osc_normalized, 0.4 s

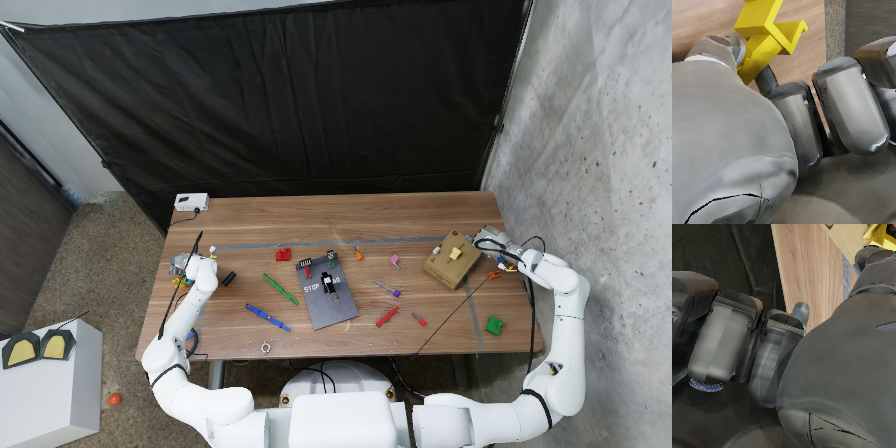R 562 -501 269, 50 -31 -81, -75 -62 -23, 52, tips -46 -136 233, -45 -199 235, -13 -144 130, 6 -146 130, 25 -150 123. L 586 571 67, -31 42 -85, 79 61 1, 12, tips -32 152 232, -33 171 232, -12 143 138, 9 144 134, 28 149 125. Camera -86 2 1391, 56 -1 -83, -4 -100 -2

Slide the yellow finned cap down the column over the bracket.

[-0.037, -0.128, -0.218, -0.256, -0.016, 0.048, -0.08, 0.000, 0.000, 0.000, 0.000, 0.000, 0.000, 0.000, 0.000, 0.000, 0.000, 0.000, 0.000, 0.000, 0.000, 0.000, 0.000, 0.000, 0.000, 0.000, 0.000, 0.000, 1.00, 0.000, 0.000, 0.000, 0.000, 0.000, 0.000, 0.000, 0.000, 0.000, 0.000, 0.000, 0.000, 0.000, 0.000, 0.000]
